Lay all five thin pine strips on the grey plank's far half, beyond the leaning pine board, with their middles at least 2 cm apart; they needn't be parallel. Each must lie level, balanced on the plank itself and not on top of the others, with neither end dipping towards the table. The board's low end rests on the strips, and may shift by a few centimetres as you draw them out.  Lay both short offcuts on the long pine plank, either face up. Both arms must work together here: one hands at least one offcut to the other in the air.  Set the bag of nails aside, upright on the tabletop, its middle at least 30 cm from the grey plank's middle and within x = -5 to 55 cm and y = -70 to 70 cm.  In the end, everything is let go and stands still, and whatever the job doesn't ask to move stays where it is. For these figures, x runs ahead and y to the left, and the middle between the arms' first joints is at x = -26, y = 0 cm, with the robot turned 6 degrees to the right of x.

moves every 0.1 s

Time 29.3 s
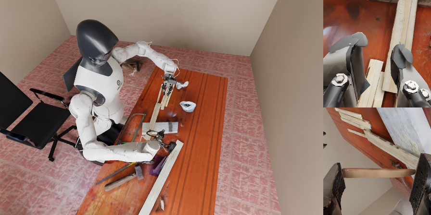C552 R503758390528561574454576455066e410721345 L512754483488552415402481503022e460702577

R506509470481500501490 L513512541515502493500
R502500491495500500490 L507501517503505500500e522438488
R502510478486500502490 L508508527508509498500e540408462
R505519457473500503490 L518516558518511494500e539400454
R508518449468499502490 L531520593528511488500e531403455
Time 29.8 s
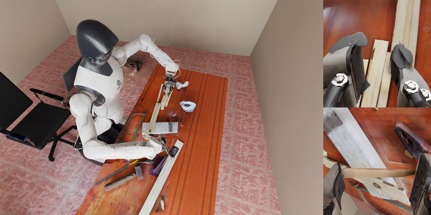C552 R505764374526584548453555431066e413714344 L512760485482558421402483510022e467686572

R507518450468499502490 L542521622536512484500e521412460
R507519451467500503490 L549518640540512481500e512426469
R507520451468500503490 L550514643541511480500e505445477
R507521452470499502490 L543511625536510482500e502466485
R507528457480499502490 L529512583524507488500
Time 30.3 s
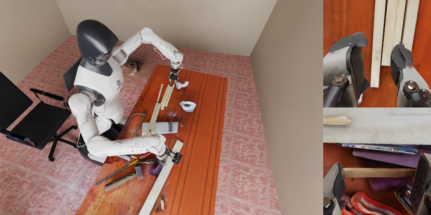C552 R509775348523597497453509412066e420708345 L529769534490593464403499525022e473666562

R508535464489500502490 L518520559518507492500
R506532473495501501490 L516526553512505495500
R503527482 L513529546507503498500
R502518491 L509525536504500500500e514519487
R500513497 L506519524e512515488
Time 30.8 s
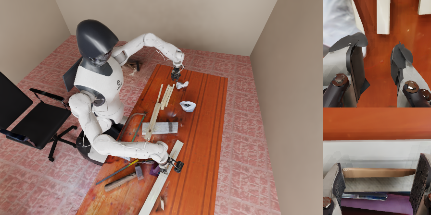C552 R512787338522597490452502412066e424712350 L536780555495597478405502531022e478672558

R500506500 L502510514
R499503500 L499505507
hold
hold
hold
R500501500500500501514 L496503494
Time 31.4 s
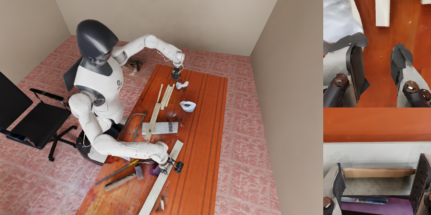C552 R512788338522597490452502412066e424712350 L536782558494598480405501530022e479674557

R500501500500500501514 L494506488
R499493500500500500512 L490511477
R499484500 L488515472
R496470499499499498500 L490517480
R492460498498498496500 L495518491e507506491
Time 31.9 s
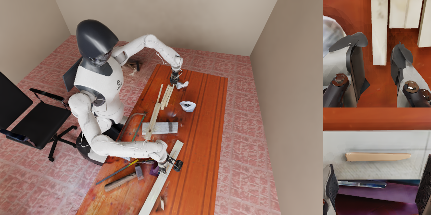C552 R510781338523597490453502412078e419709346 L533789548495598479405502530022e480674556

R477458495495497491500 L498516499e507507490
R465459494494495486500 L498512502
R459465494494494486500 L499506502501500500478
R460469495494495487500 L499502501500500500478
R471478498495496491500 L499501500500500500488
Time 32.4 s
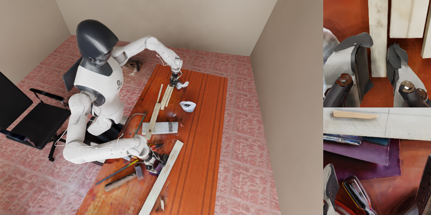C552 R493764335544588483461503408078e393704334 L533792548495598479405501531013e481676554

R480486498497498494500 L499501500500500500488
R491493500499499497500 L499501500500500500488
R497497499 Le502499495
Le502499495
hold
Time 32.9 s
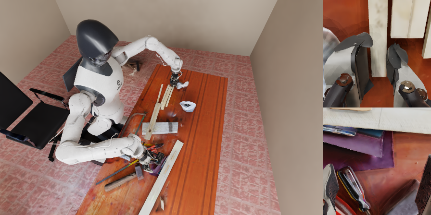C552 R489762335548586483462502408078e386702333 L533792548495598479405502531013e482675553

hold
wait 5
L498493498
L497485495
L496469487
L494459480
